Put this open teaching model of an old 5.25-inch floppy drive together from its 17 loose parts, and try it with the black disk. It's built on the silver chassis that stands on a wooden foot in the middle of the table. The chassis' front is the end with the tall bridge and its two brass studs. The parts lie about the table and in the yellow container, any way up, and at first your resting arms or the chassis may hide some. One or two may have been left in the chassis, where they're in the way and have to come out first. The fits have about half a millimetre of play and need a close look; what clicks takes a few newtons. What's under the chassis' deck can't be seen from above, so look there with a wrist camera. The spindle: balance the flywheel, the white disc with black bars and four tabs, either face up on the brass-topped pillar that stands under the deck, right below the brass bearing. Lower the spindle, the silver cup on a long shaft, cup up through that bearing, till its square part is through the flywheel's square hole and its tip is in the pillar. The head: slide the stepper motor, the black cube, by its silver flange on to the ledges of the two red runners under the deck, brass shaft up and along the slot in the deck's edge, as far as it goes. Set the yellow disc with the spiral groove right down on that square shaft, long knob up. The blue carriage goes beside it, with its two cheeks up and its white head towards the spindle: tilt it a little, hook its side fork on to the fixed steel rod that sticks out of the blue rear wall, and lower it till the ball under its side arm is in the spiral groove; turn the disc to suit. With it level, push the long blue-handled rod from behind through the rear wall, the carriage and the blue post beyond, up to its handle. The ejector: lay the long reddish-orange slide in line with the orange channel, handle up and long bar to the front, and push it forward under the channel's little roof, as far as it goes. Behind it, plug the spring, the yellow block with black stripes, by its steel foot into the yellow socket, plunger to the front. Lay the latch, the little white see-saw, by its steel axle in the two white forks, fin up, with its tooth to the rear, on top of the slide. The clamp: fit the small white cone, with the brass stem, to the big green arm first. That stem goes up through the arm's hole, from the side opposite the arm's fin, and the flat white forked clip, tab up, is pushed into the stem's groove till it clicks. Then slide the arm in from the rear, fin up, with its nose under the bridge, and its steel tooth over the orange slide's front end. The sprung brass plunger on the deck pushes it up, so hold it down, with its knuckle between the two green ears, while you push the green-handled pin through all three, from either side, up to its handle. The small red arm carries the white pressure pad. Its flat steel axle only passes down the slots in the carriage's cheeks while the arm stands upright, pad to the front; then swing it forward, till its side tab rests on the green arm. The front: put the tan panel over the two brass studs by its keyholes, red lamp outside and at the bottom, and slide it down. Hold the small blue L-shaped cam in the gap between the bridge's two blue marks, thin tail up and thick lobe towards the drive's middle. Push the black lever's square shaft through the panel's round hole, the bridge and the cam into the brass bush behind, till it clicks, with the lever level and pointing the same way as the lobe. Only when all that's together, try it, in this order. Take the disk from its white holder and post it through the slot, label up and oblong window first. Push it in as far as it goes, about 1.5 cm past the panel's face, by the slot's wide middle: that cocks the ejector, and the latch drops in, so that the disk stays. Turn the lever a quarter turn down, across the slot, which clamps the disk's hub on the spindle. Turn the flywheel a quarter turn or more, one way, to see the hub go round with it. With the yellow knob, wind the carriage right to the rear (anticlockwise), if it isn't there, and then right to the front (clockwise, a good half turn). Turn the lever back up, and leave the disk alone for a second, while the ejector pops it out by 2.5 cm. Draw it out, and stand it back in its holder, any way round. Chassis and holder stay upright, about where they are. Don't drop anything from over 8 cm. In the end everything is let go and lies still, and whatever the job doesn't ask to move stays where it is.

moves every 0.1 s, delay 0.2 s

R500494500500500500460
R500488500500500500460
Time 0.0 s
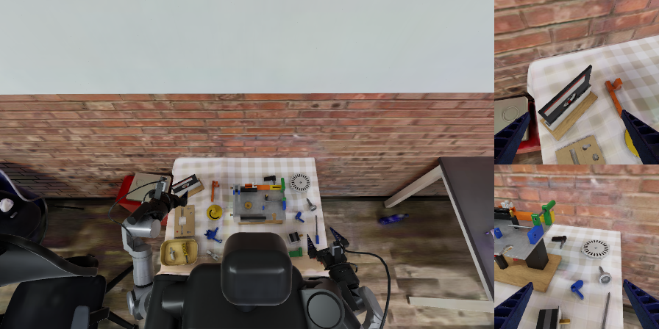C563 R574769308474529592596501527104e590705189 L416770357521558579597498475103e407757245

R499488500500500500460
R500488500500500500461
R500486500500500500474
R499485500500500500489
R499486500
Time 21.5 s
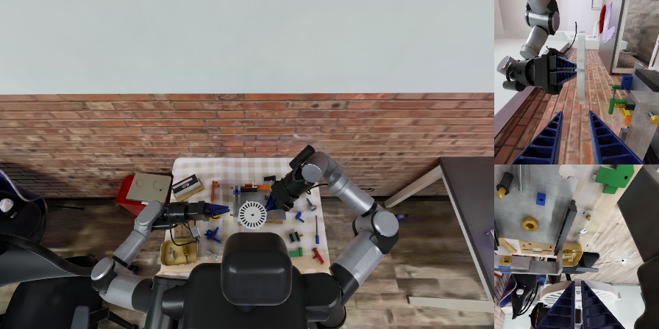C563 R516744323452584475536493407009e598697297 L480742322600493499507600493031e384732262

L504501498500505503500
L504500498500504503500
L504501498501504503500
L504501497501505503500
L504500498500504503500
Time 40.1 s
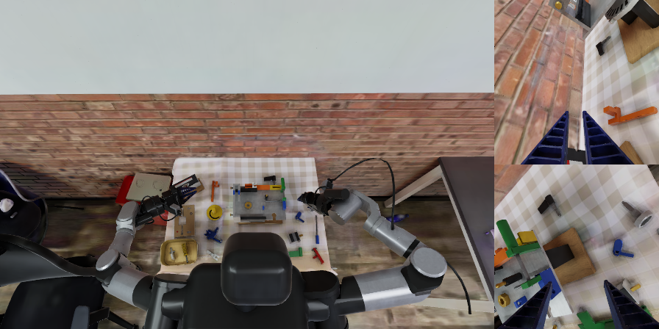C563 R560771339471587540581544462060e617683264 L437778358587518545510584447017e386732267

R508514498505496498500
R504509498503498499500
R504509497502498499500
R505511500505496499500
R508514498505497498500
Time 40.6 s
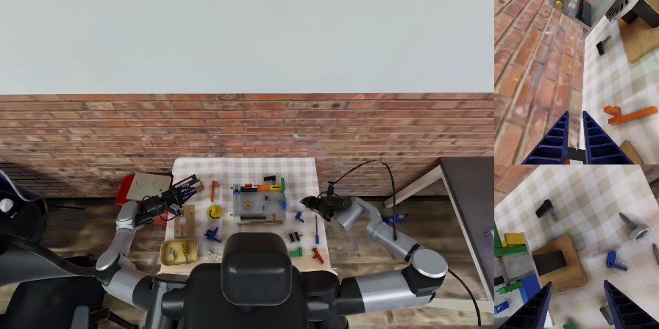C563 R564775340471584546584545471060e618683262 L437778358587519545510584447017e386732267

R509514498505497498500
R507513499505496499500
R506510498503498499500
R506510499503499499500
R505512499505497499500
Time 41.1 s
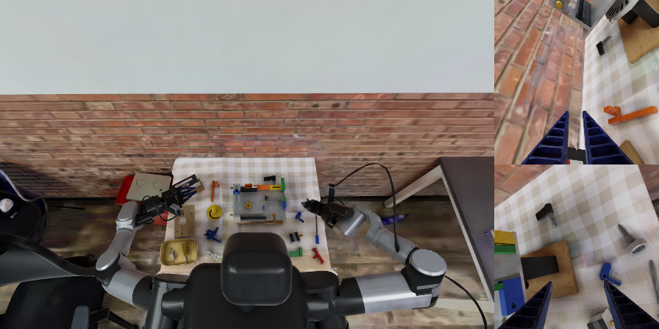C563 R568781340471580553587545481060e618684260 L437778358587519545510584447017e386732267

R507514498505497499500
R507514498504497498500
R507515499505497498500
R504510499503498500500
R505510498503498500500
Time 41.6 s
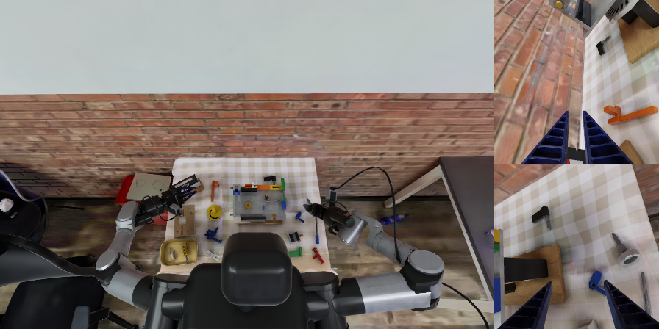C563 R571787341470574560589544491060e619687259 L437778358587519545510584447017e386732267

R506510501505497498500
R507514498505497498500
R507513500506497499500
R508514499505497499500
R505509499503499500500
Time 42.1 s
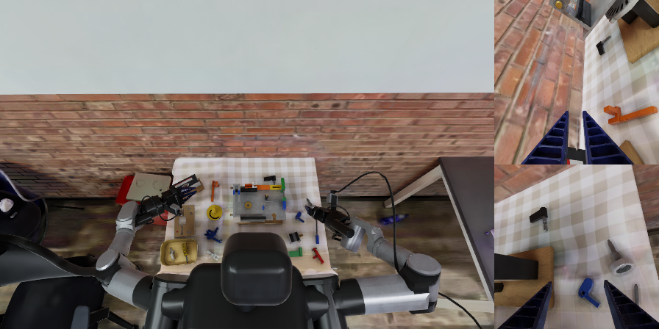C563 R574792341468569564591542501060e620693256 L437778358587519545510584447017e386732267

R505509499503499499500
R506511500505497499500
R508513499506497499500
R509513499506497498500
R508513499505497499500
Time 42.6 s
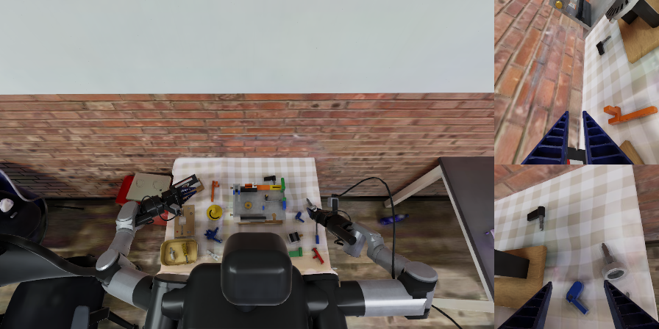C563 R578797341465564568591539509060e620701252 L437778358587519545510584447017e386732267

R506509500503499499500
R506509499504499499500
R506510499505497499500
R508513498505497499500
R507511499505498498500
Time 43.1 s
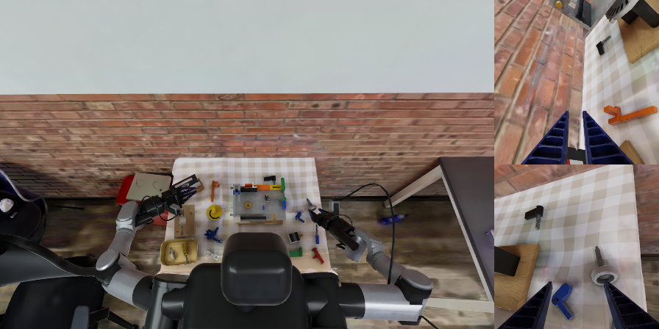C563 R581802341463558572591536518060e619710247 L437778358587519545510584447017e386732267

R507511498504499499500
R506509499503498499500
R505507499502499499500
R503506500503499500500
R503506499503498500500
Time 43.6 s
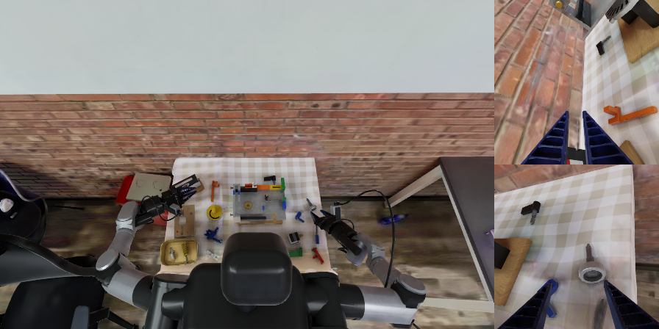C563 R584807341461554575592532524060e618717245 L437778358587519545510584447017e386732267

R505507498502499499500
R503506499502499499500
R502505500502499500500
R503505500502499500500
R502504500502499499500
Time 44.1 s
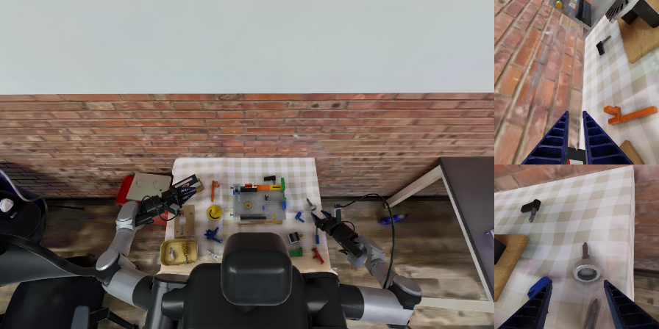C563 R585809341459551576591530528060e616721244 L437778358587519545510584447017e386732267

R502505499502499499500
R501504499503499500500
R502505499
R503505499502499500500
R503505499
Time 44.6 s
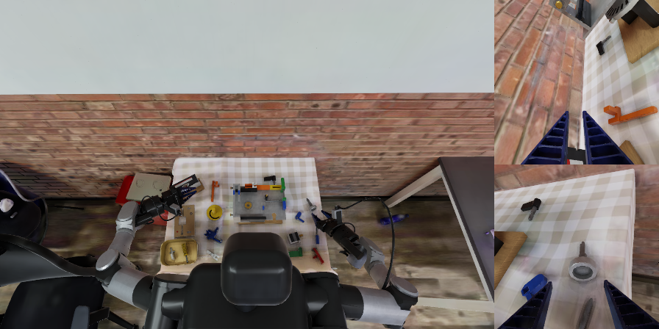C563 R586811341458548577591528532060e615724244 L437778358587519545510584447017e386732267

R502505500502499499500
R501504500
R501503500
hold
hold
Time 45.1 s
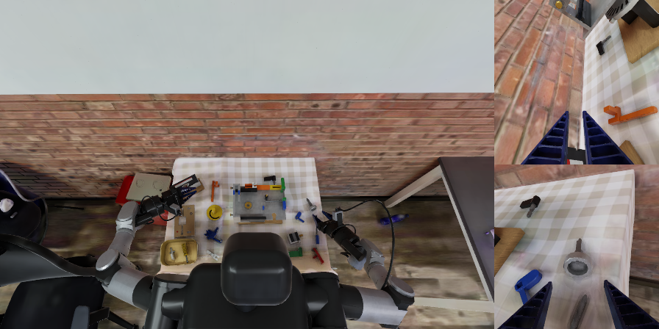C563 R588813341457546578590526534060e613726244 L437778358587519545510584447017e386732267

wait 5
R498502503500501499500
R496503507500502499500
R494502509499502499500
R496501507
R496501505500502499500
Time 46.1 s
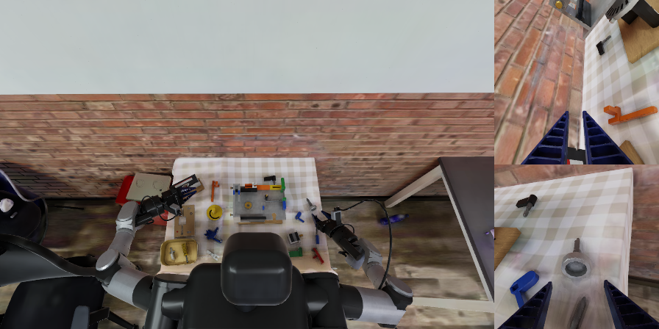C563 R587815342460548578592525532060e613728244 L437778358587519545510584447017e386732267

R497502505
R495502505499502500500
R497502505
R495501504499502500500
R497501503
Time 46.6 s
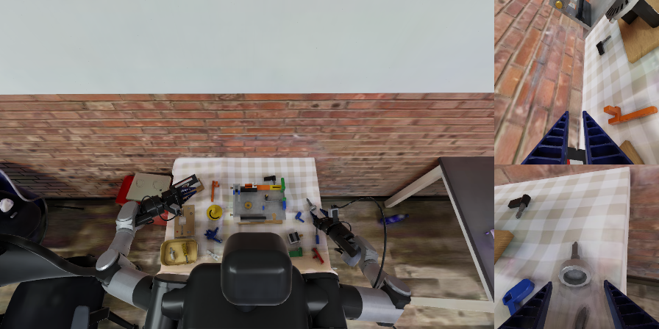C563 R585816345463549579593523529060e612729245 L437778358587519545510584447017e386732267

R497500503
R498501504
R499503504
R500502502
R500502502
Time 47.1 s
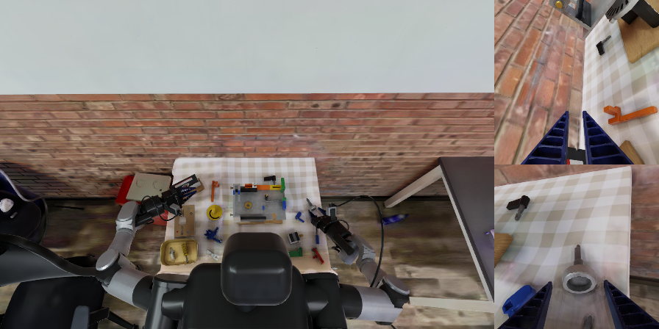C563 R584817347464549579593523528060e612730246 L437778358587519545510584447017e386732267

R499502503
R499502504
R499502503
R499503503
R499503503
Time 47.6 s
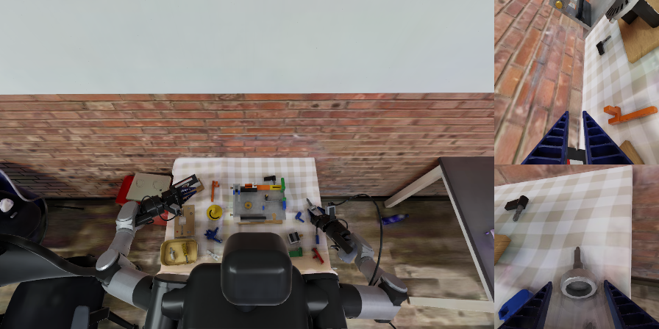C563 R583818348464549579593524528060e611731247 L437778358587519545510584447017e386732267

R500502503
R500501502500500500465
R500501500500500500465
R500500500500500500478
R500500500500500500486
